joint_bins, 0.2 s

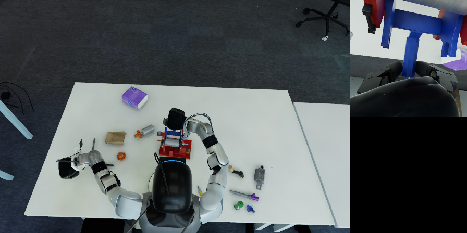R joints -83 -32 44 37 -82 -41 -17, 429 -9 176, 68 -1 -73, -8 99 -9, 19, tips -14 72 128, -14 99 126, -50 43 60. L joints -38 39 30 38 66 74 -21, 223 466 47, 31 2 -95, -11 99 -1, 44, tips 9 56 126, 11 109 133, 45 40 55. Camera -152 3 1053, 56 -1 -83, 2 -100 3

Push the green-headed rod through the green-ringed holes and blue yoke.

129 128 128 127 127 129 128 0 128 128 128 128 128 128 128 128 128 128 128 128 128 128 128 128 113 128 128 128 128 128 128 128 128 128
